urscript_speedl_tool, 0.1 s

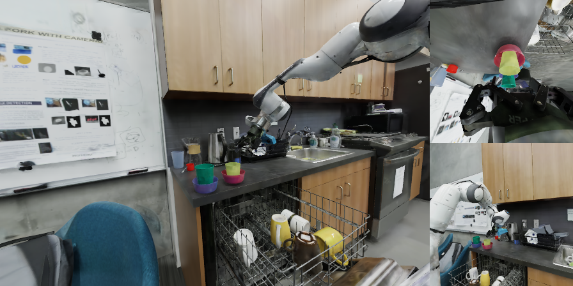R 122 149 756, -64 73 -25, 39 2 -92, 89. Camera 292, -1 11 99, 100 6 0

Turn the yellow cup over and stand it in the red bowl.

halt
